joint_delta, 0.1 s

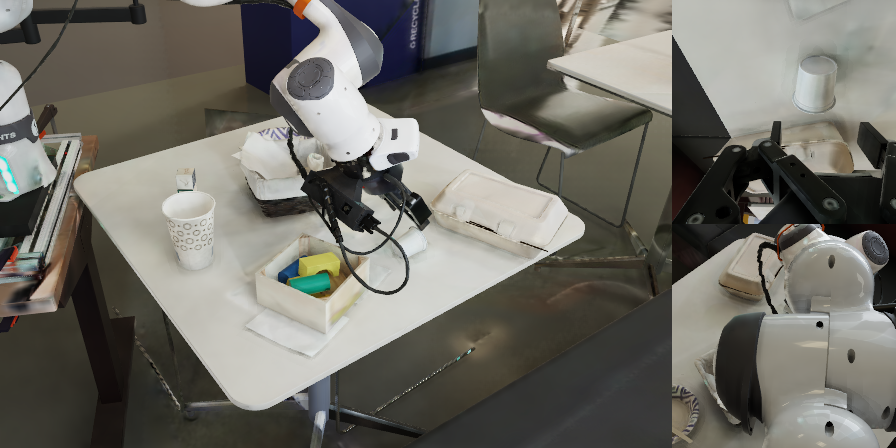R joints -28 46 0 -88 53 147 -96, 711 -314 87, 52 22 -83, -41 91 -1, 70. Camera 428 -1177 684, 15 81 -57, 99 -17 1

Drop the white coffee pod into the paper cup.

R499514503515502494497501
